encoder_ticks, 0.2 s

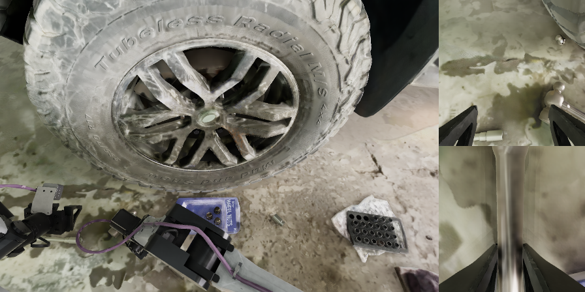R joints 61 186 129 -16 1 9, 261 237 18, 16 24 -96, 79 -61 -2, 21. L joints 49 139 45 34 36 45, 314 440 191, 70 -9 -70, -11 -99 2, 66. Camera 45 -3 872, 59 -1 -81, -1 -100 1
2744,4163,3512,1862,2063,2149,21,2608,3630,2558,2430,2459,2558,66

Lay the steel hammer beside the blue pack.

2744,4164,3510,1888,2084,2154,0,2608,3630,2558,2430,2459,2558,66
